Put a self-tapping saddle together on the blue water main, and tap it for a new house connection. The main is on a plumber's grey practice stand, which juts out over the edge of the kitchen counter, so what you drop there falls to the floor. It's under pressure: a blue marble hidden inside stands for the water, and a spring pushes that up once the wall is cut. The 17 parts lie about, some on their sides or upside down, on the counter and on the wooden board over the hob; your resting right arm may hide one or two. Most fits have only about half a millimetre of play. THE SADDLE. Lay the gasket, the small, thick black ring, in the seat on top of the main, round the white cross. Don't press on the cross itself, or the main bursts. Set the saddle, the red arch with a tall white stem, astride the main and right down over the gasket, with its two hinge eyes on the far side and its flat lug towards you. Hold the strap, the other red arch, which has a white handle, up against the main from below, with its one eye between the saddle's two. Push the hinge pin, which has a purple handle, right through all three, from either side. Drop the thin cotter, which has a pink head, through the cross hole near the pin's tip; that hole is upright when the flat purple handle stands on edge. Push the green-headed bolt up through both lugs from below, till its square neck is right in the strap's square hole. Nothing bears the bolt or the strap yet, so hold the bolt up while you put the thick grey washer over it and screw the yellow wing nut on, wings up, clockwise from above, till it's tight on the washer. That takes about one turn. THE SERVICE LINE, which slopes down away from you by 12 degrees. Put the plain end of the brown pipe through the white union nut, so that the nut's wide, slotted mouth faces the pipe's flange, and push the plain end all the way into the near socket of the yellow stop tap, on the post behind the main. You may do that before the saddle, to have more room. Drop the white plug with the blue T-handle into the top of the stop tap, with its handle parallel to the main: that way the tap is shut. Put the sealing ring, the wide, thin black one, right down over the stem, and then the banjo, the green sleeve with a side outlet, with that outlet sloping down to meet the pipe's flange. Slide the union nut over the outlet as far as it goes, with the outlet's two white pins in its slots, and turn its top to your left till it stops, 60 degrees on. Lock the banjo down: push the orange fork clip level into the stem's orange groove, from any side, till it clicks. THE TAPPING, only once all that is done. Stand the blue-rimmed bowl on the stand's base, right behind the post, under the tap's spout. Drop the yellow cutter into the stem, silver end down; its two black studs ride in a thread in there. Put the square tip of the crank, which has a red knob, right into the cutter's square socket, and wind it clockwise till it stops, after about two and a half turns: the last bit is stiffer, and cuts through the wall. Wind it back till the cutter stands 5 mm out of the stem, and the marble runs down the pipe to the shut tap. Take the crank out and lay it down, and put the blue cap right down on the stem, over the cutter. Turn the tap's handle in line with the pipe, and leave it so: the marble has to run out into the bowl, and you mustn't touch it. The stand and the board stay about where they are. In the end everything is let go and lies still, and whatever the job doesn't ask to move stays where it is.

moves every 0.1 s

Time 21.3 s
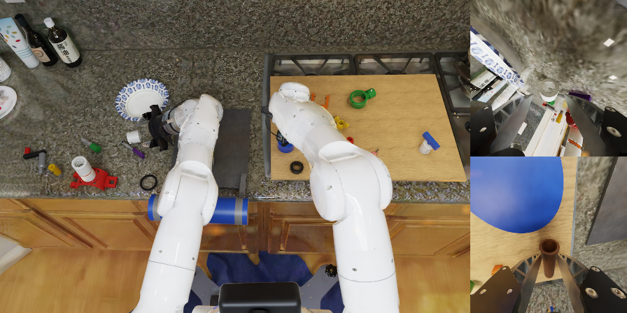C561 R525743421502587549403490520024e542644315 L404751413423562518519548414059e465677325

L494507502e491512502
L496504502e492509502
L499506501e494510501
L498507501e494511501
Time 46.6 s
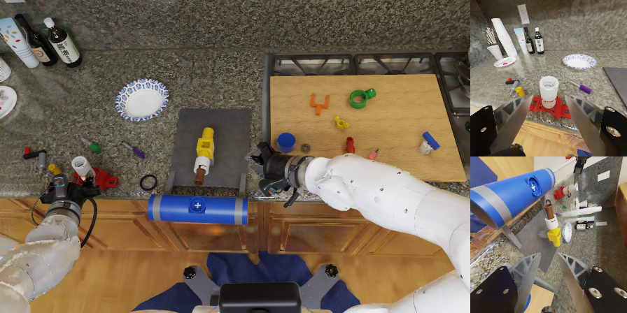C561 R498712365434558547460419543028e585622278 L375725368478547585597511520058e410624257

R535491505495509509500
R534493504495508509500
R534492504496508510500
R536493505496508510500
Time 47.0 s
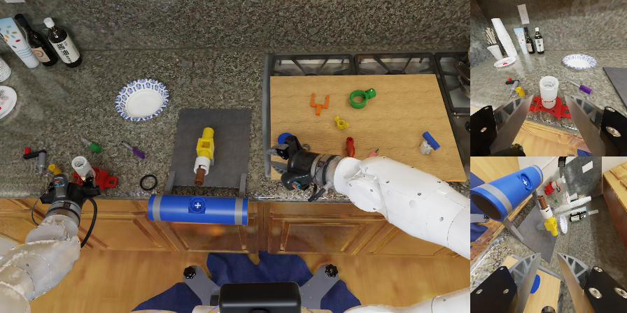C561 R512709366432552551476418552028e595625271 L375725368478547585597511520058e410624257

R535494505496508509500
R536495506496509509500
R537495506495509509500
R536496505495508509500
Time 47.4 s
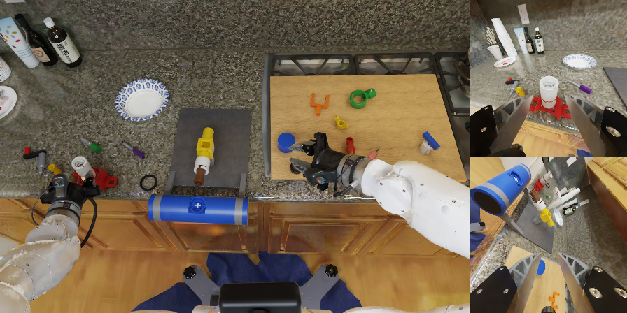C561 R526707368431548555492420560028e602630264 L375725368478547585597511520058e410624257

R536496506496508509500
R538498506496508510500
R537498506496508509500
R537499506496509509500
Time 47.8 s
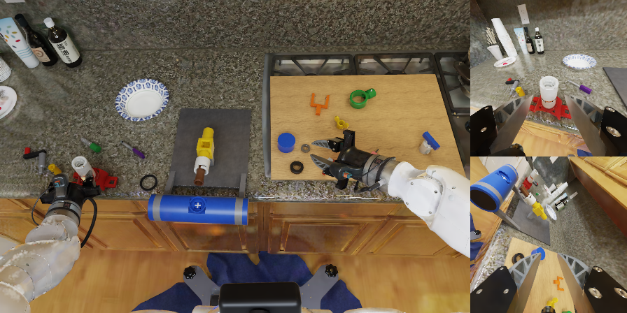C561 R540706370432542560509424564028e606633260 L375725368478547585597511520058e410624257

R537499506496509509500
R537500505495508509500
R538500506496508509500
R539501506496509509500
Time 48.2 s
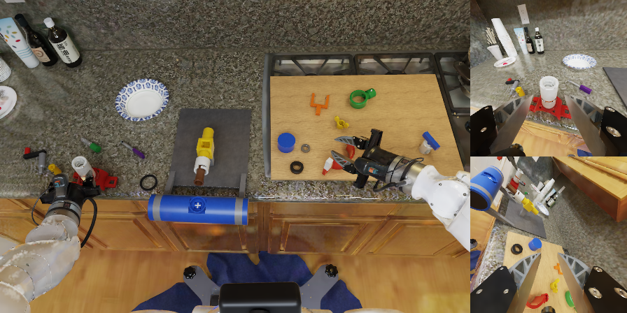C561 R554705372433537565526431567028e608636257 L375725368478547585597511520058e410624257

R537502505495508508500
R536502505496508508500
R538503506496508509500
R536504504495508509500
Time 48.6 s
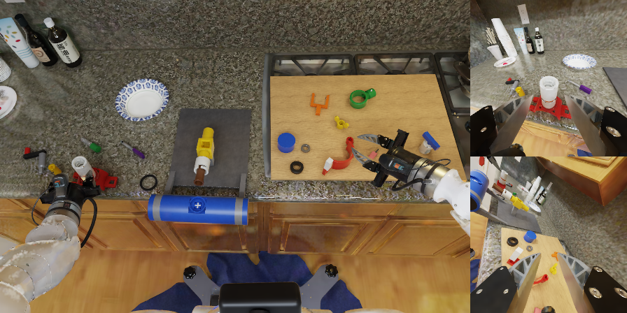C561 R569706374436533569542439568028e610638256 L375725368478547585597511520058e410624257

R537505505495508509500
R537507505496508509500
R536508505496508508500e511516496
R535509504495508508500e511517495
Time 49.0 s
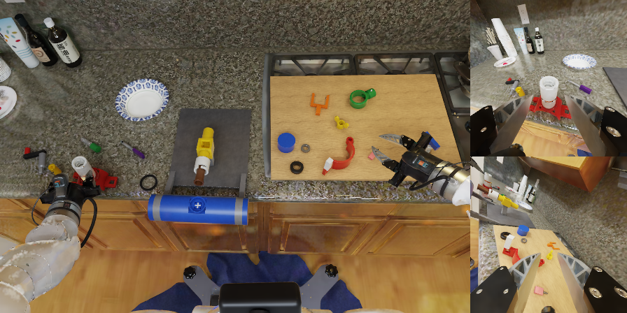C561 R582709376440531574556450566028e613642256 L375725368478547585597511520058e410624257

R536507505496509510500
R535508505496508509500
R535511504496508508500
R536512505496508509500
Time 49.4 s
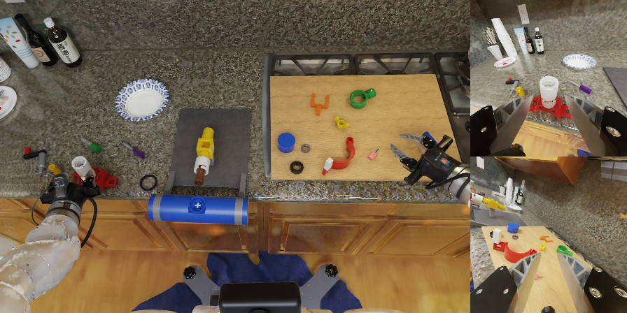C561 R596711378445527579569462562028e617648256 L375725368478547585597511520058e410624257

R534515503495508509500
R534515504495508509500
R534515504495508509500
R534516504496508509500
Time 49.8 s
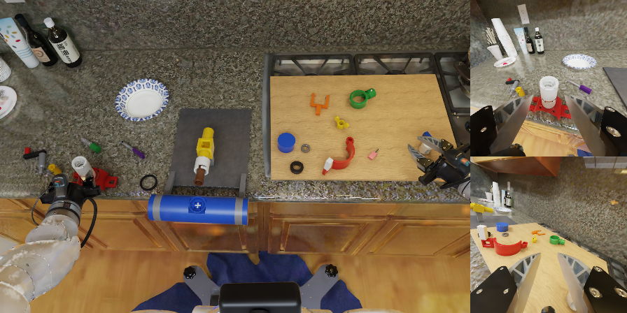C561 R609717379450526583579475556028e620655257 L375725368478547585597511520058e410624257

R533516503496508509500
R533517503495508509500
R531515503495507508500
R520509503498505505500
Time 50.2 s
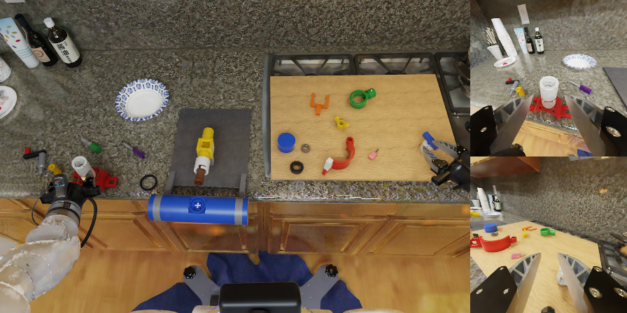C561 R621723380455526586587488549028e622662257 L375725368478547585597511520058e410624257

R516506503499504504500
R516507502498504504500
R516507502498504504500
R512505502498503503500
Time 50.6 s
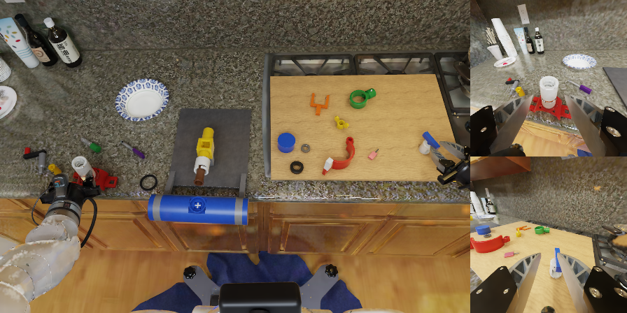C561 R627725381458526587589494544028e623666258 L375725368478547585597511520058e410624257

R510504502499502503500
R509503502499502502500
R508504501499502502500
R507503501499502502500
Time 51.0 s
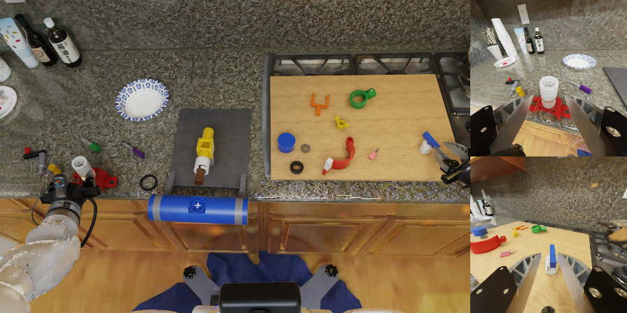C561 R630727382460526588591498542028e623668258 L375725368478547585597511520058e410624257

R508503501
R507502501499501502500
R504501501
hold
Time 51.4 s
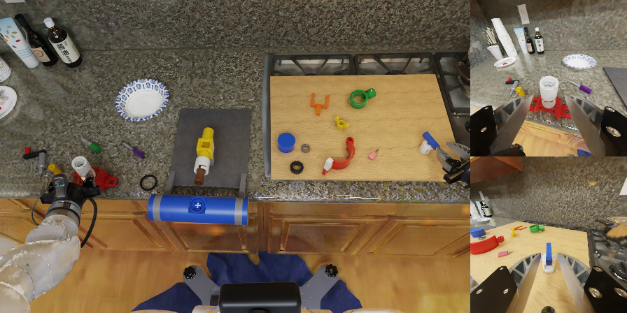C561 R632727382460526588591500541028e624670258 L375725368478547585597511520058e410624257

hold
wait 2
R498506506
R495510512
R494509511
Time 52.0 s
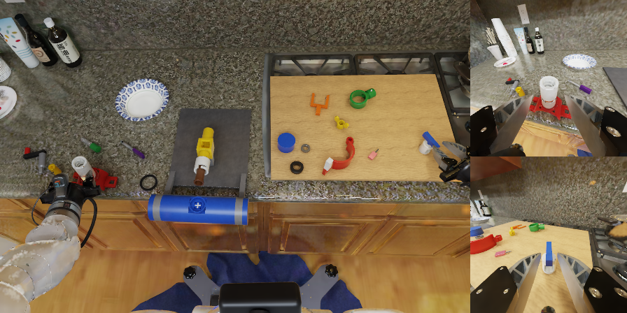C561 R631730385460527588591500541028e624674259 L375725368478547585597511520058e410624257

R496505510
R497505509
R497504508502500500500
R498502507
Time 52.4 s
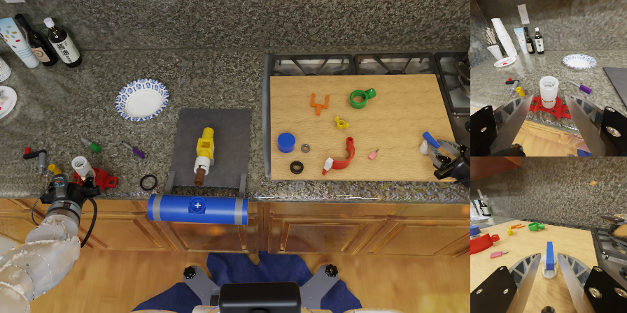C561 R629733388460526588591500542028e625680259 L375725368478547585597511520058e410624257

R498501507
R498500507
R498500508
R499500506
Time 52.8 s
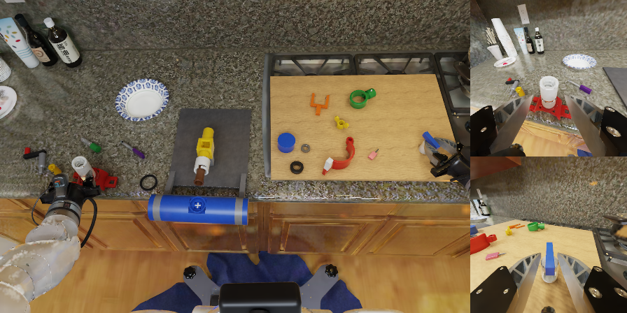C561 R628734390460526588591500542028e625684260 L375725368478547585597511520058e410624257

R500498503
R501498501
hold
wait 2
R500499501500501500472
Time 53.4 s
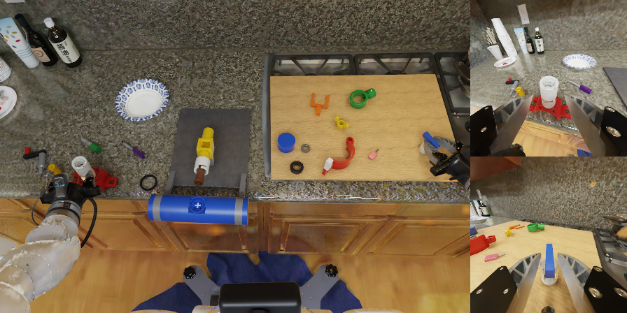C561 R628733391460525588591500541021e625685260 L375725368478547585597511520058e410624257

R500499500500501500472
R499501499500500500485
R500503499499500500489
R500502499500500500489
R499502499500499500489
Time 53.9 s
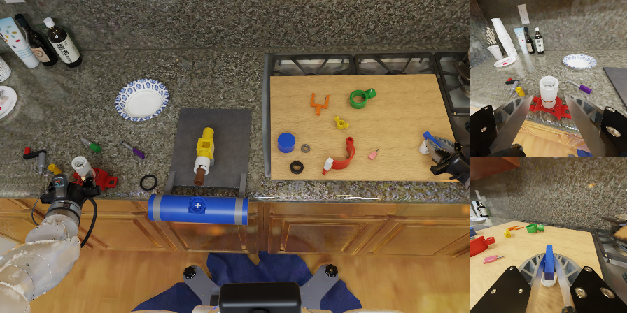C561 R628733391461525589591500541011e625684260 L375725368478547585597511520058e410624257

R499502499
hold
hold
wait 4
R499487500
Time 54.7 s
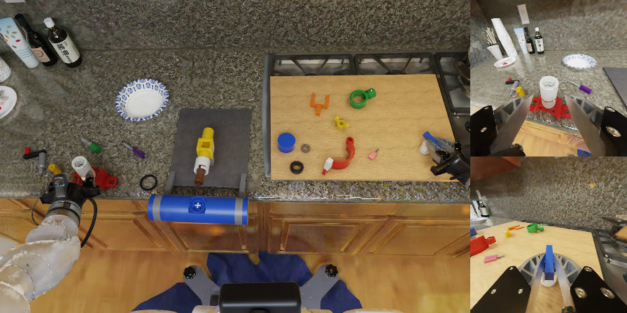C561 R628732391460525588591500541011e624683259 L375725368478547585597511520058e410624257

R498472500
R485467501500497499490
R471474501499495499490
R463484501499493500490
